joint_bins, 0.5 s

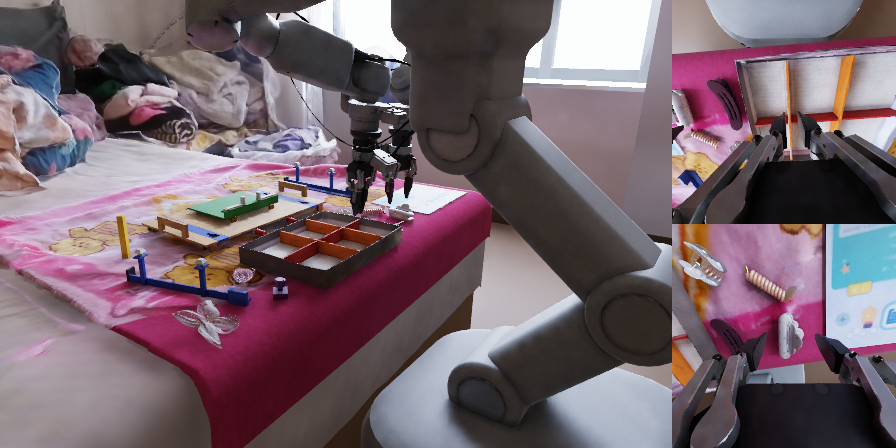R joints -145 -43 58 117 148 1 38, 277 -230 54, 1 1 -100, -11 -99 -1, 69. L joints -10 -71 86 -115 28 20 72, 240 4 87, 9 2 -100, -8 100 1, 15. Camera -461 948 466, 59 -73 -33, -78 -63 0

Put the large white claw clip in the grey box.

112 122 132 116 124 131 122 177 123 126 132 128 123 130 123 41
